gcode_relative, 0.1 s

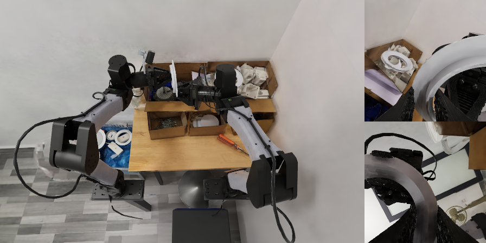R 289 -12 279, 24 95 -20, -44 -8 -90, 24. L 350 1 297, 18 -98 0, -84 -15 53, 24. Camera -144 -36 848, 48 0 -88, 0 -100 0

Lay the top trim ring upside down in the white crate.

T1 G91 G1 X0.0 Y0.0 Z0.0 A0.0 B0.0 C0.0 S18.7
T2 G91 G1 X0.0 Y0.0 Z0.0 A0.0 B0.0 C-0.2 S14.6
